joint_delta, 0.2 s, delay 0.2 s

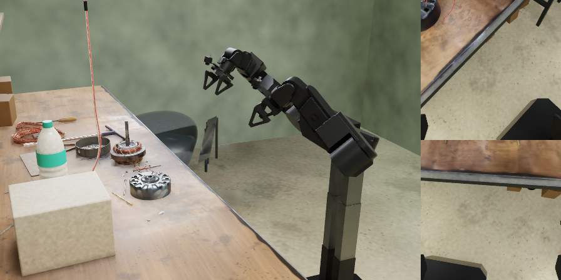R joints -143 63 102 -114 -106 -43 83, 496 -296 239, 61 10 -79, 16 -99 0, 99. L joints 112 -49 -63 116 107 31 -83, 485 137 236, 48 -48 -74, -70 -71 0, 99. Torso joints 80. Base. Camera 1179 1603 750, -32 -88 -34, -94 34 0

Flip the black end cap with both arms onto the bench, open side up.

B519505500
